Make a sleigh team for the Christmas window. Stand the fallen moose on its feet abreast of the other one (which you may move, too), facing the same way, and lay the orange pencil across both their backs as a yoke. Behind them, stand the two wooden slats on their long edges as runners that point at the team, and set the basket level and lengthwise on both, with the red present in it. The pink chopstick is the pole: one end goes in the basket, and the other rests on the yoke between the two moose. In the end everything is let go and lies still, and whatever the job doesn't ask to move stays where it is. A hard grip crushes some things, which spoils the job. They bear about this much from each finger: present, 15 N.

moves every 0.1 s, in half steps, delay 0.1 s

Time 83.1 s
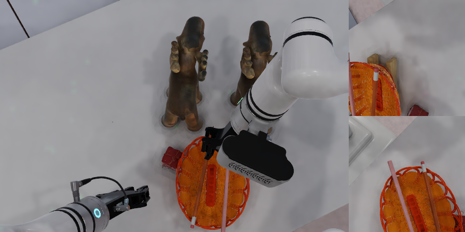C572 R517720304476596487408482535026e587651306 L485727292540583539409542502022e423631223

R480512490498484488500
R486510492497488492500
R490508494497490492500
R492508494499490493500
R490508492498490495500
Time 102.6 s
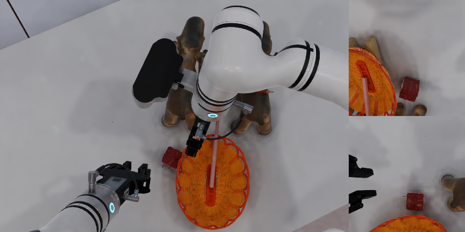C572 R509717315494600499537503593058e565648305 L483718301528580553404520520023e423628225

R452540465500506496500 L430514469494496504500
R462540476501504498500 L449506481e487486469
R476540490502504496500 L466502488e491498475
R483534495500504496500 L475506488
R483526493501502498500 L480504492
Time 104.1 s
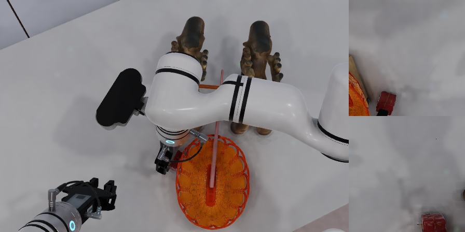C572 R499735311500600501546499589058e551647298 L470721294526582551404519518023e419624216

Re500492506
hold
hold
hold
hold
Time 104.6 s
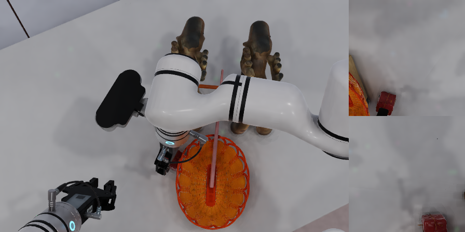C572 R498735311500600501546499589058e550646298 L470721294526582551404519518023e419624216

hold
R501518498
R501532498
R502526496
R501522498
R500522500
R501522498
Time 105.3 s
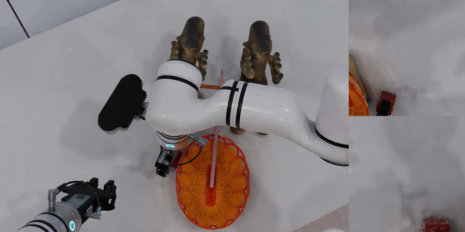C572 R499741311500600501546499589058e550648297 L470721294526582551404519518023e419624216

R499518497
R499514497
R499512497e495492502
R498512499e493490501
R495508502
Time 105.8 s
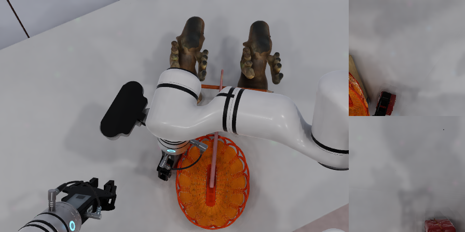C572 R499745311501600501545499589058e549648296 L470721294526582551404519518023e419624216

R498508504
R501506498500500500495
R499502497500502500495
R499500497500500500494
R499500497500500500494
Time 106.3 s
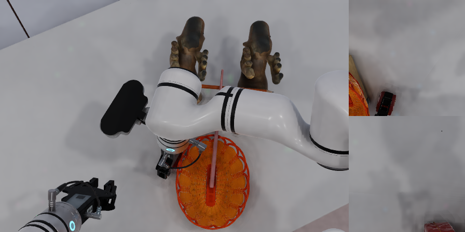C572 R499746311500600501547499588054e548647295 L470721294526582551404519518023e419624216

R499500497500500500494
R501502498500500500494
R500500500500500500494
R500500500500500500494
R500500500500500500494
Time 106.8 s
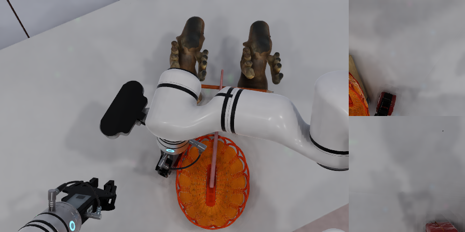C572 R498746311500600501547499589044e548648295 L470721294526582551404519518023e419624216

R500500500500500500494
R500500500500500500494
R500500500500500500494
R500500500500500500494
R500500500500500500494
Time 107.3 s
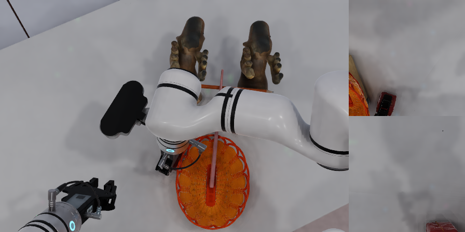C572 R499746311500600501547499589035e548648295 L470721294526582551404519518023e419624216

R500500500500500500495
R500500500500500500495
R500500500500500500507
hold
hold
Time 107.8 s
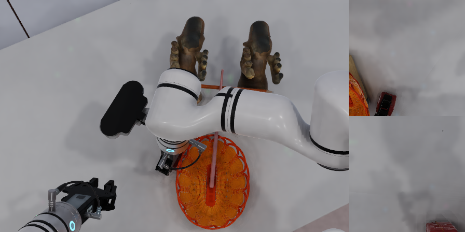C572 R498746311500600501547499589035e548647296 L470721294526582551404519518023e419624216

hold
R500478500
R497454501
R482428506500490500500
R465412505499482502500
R474404485499476502500
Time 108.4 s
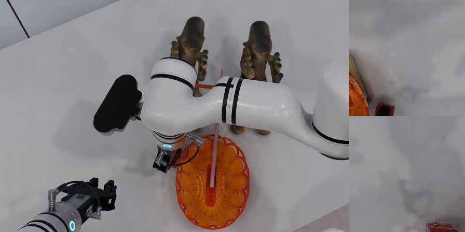C572 R496736310500600500542500591035e549644298 L470721294526582551404519518023e419624216

R500406468500472500500
R529442460498478499500
R550476462499486497500
R564492461500486496500
R537496478499492497500
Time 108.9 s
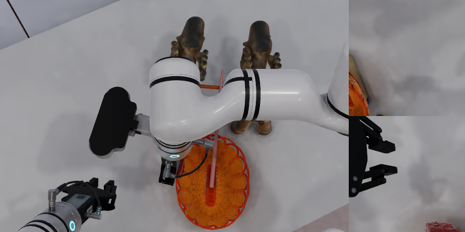C572 R500720300500600500523500597035e553640303 L470721294526582551404519518023e419624216

R538510481501492498500
R549520470503488499500
R558524463501486498500
R535514482501492498500
R524522488501494498500
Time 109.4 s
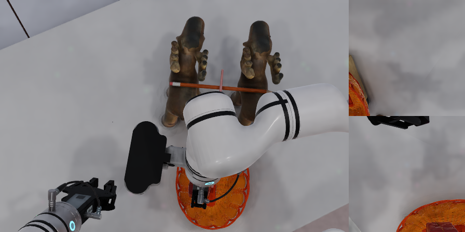C572 R511723292502600500512499599035e561646305 L470721294526582551404519518023e419624216

R522530488502492501500
R522532483500492500500
R513522488
R505520493
R501520498
